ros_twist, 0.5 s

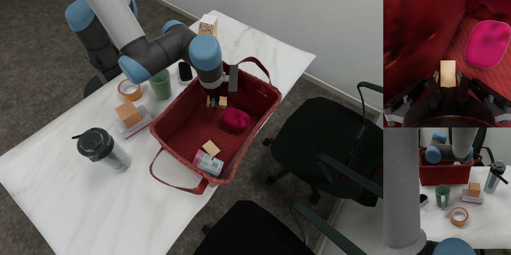R 566 146 46, 4 31 -95, 56 -79 -23, 51. Camera 770 -222 603, -31 33 -89, 74 67 -1

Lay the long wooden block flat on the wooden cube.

twist: {linear: {x: 0.001, y: 0.002, z: -0.011}, angular: {x: 0.00, y: 0.00, z: 0.00}}
gripper: {position: 0.051}
